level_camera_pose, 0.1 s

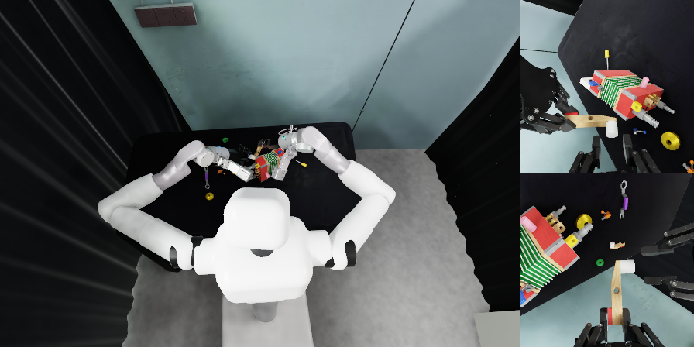R 8 979 673, -58 71 40, -80 -58 -13, 17. L -54 989 625, 57 71 42, -42 69 -59, 30. Camera 1278, 0 88 48, 100 0 0
R502745418442571540420442487017 L487747406557571542458569441030

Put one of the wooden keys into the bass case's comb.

R502745418442571540420442486000
